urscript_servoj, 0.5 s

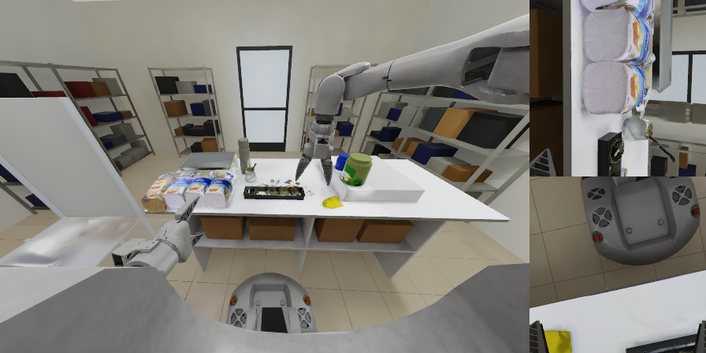R joints 31 -37 -121 -79 14 40 77, 289 -173 211, 0 0 -100, 25 97 0, 119. L joints 153 -18 -12 -163 -97 21 25, 121 251 187, 93 -1 -36, 36 1 93, 119. Base. Camera -227 25 568, 84 0 -54, 0 -100 -1
servoj([0.5444, -0.6523, -2.1140, -1.3843, 0.2484, 0.7000, 1.3358]) # right
rq_move(3) # right
servoj([2.6726, -0.3155, -0.2115, -2.8531, -1.7000, 0.3704, 0.4399]) # left
rq_move(2) # left
set_base([0.000, 0.000, 0.0000])

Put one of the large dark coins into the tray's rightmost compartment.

set_base([0.025, 0.005, 0.0222])
